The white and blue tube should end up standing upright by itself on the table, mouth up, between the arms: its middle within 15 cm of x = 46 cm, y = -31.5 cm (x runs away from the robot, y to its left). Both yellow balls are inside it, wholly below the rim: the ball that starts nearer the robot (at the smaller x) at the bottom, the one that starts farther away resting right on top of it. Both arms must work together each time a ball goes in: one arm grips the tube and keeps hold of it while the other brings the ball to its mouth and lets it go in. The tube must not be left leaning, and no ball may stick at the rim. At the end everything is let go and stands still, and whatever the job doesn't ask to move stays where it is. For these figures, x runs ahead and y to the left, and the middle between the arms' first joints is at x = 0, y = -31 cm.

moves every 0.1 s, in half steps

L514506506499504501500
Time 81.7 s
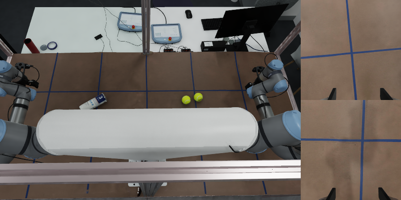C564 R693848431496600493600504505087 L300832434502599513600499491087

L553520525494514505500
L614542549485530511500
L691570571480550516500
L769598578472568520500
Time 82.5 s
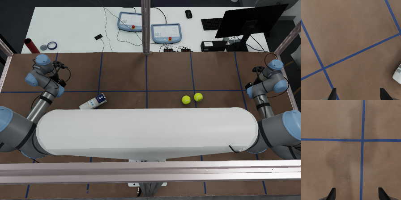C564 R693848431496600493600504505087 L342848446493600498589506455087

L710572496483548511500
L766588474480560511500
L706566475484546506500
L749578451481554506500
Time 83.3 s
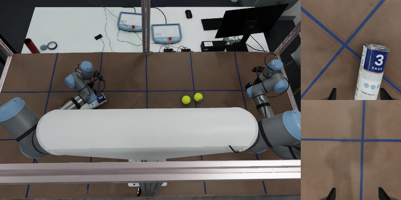C564 R693848431496600493600504505087 L395866438483598489563502423087

L635534446491530503500
L585520465493518501500
L546510479497510500500
L524504491
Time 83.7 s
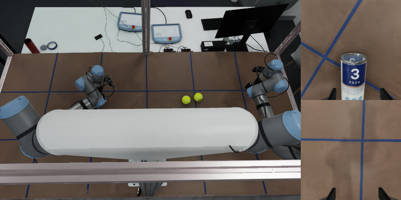C564 R693848431496600493600504505087 L408869432481597488556500417087

L513502496
L507500499
L504498499
hold
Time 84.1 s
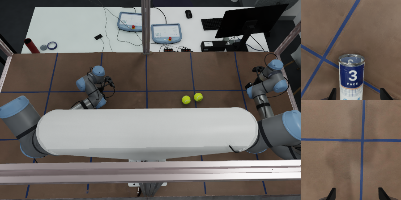C564 R693848431496600493600504505087 L409869432481597488555500416087

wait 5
R496500501
R484504509499502499500
R464508517499506496500
R440514529499510493500
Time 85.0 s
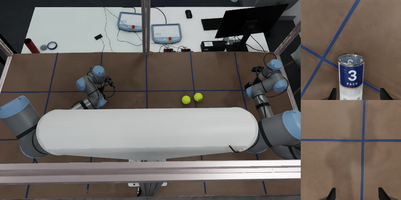C564 R692849432497600492600504504087 L409869432481597488555500416087

R412520541499514490500
R382526549499518487500
R356532554501520486500
R329538557501524486500
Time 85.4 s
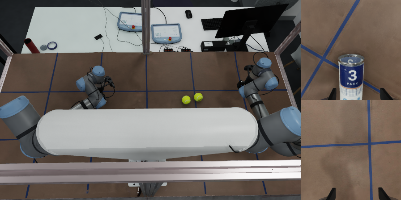C564 R679852437501600492600499497087 L409869432481597488555500416087

R304544554503526486500
R283548549505530487500
R264552539507532490500
R247554528509534492500
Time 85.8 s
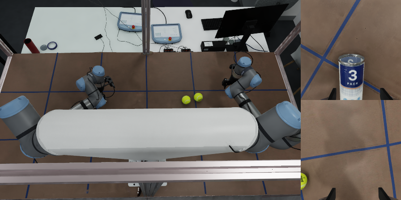C564 R655858443506600493599493484087 L409869432481597488555500416087

R303542517507526496500
R295542505509526497500
R288542495508528500500
R269544483510530502500
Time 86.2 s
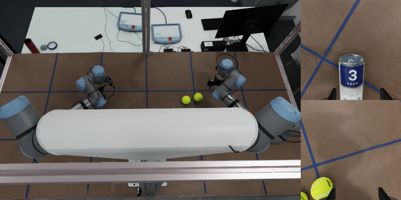C564 R629863445507600495596492473087 L409869432481597488555500416087

R256544473510532505500
R257542461508532506500
R268536453507530507500
R290530450505528509500
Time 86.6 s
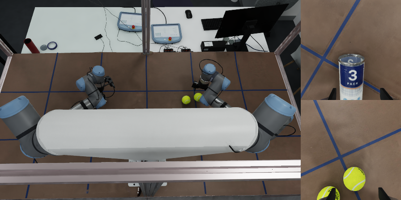C564 R601869441505600498591495460087 L409869432481597488555500416087

R318524451504524510500
R352518455503520509500
R391512465504514507500
R429508476501510504500
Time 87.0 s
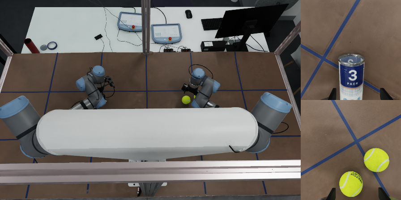C564 R583871435501600499588499452087 L409869432481597488555500416087

R458504487501506504500
R478500494
R487500498
R493498498
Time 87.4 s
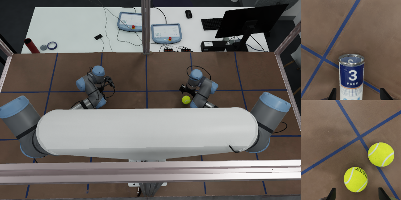C564 R579872434500600500587500450087 L409869432481597488555500416087

R493498498
R496500498
hold
hold
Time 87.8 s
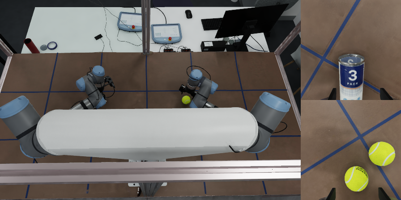C564 R579872434500600500587500450087 L409869432481597488555500416087

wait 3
R501510501 L498510507
R504522502 L497520514
R506530503 L495528518
R506540503 L495536518
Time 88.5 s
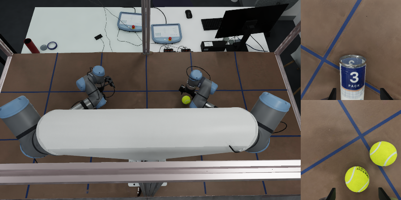C564 R578873434499600500587501450087 L409871433481597488555500416087

R507544502 L495542518500502500500
R507544502 L497544514
R507546502 L498546510
R507546502 L498548504
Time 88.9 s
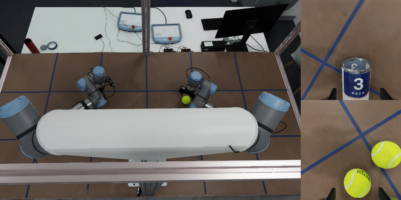C564 R579878435499600500587501450087 L408876435481598488554500416087

R506546500 L500548503
R504546502 L500548500
R503546500 L500550500
R503546500 L500548500
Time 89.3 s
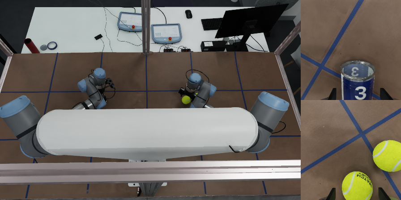C564 R579883435499600500587500450087 L408882435481598488554500416087

R501536501 L500538500
R503534500 L500536500
R503532500 L501534499
R503528500 L501530499
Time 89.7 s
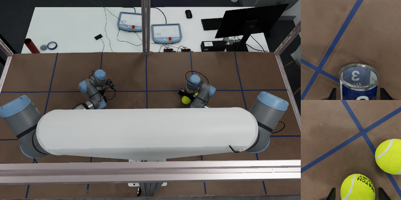C564 R579888434499600500587500450087 L408886435481598488554500416087

R503522500 L501524499
R501514501 L501516499
R501510501 L499510499
R503506503 L499506499
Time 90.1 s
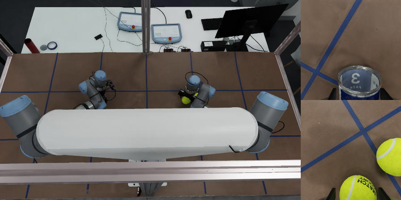C564 R579889434499600500587500450087 L408888435481598488554500416087

R503504503
R504502502
R503502500500500497460 L499500499499500501460
R503500500501500499460 L499500499499500501460
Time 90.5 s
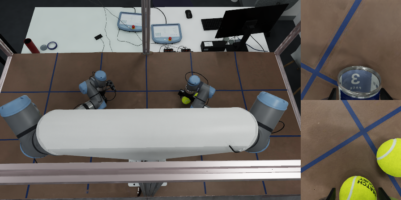C564 R579890435500600500587500450087 L408889435481597488554500416087

R503500500501500499460 L499500499500500500460
hold
R499500499500500500460 L503498500500500500460
R499500499500500500460 L501498501500500500460
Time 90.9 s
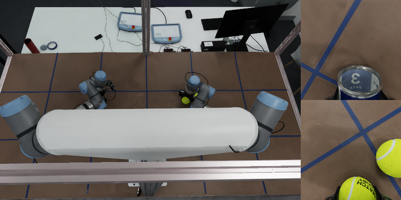C564 R579890435500600500587500450068 L408889435481597488554500416073

R499500499500500500460 L501498501500500500460
R500500500500500500460
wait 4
R500488500 L500488500
R500476500 L500476500
R500464500 L500466500
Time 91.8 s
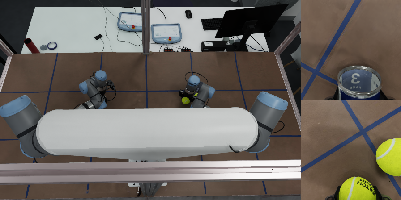C564 R579889434500600500587500450068 L408887435481597488554500416073

R501456501 L497458500
R501452501 L497454500
R501450501 L494452500
R501462501 L494464500
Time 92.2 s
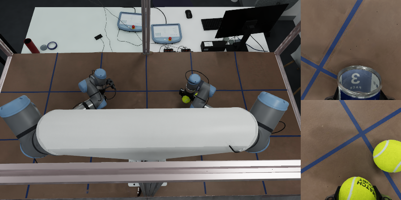C564 R579884434500600500587500450068 L409882435481597488554500416073

R501472501 L494476500
R501484501 L496486501
R501490501 L497494500
R501494501
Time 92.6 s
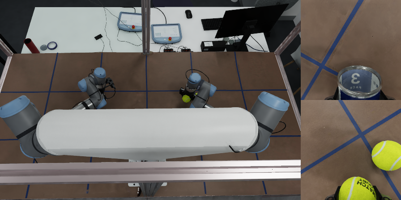C564 R579881434500600500587500450068 L408879435481597488554500416073

hold
hold
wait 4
R492494500 L511500498
R485488498 L524500497
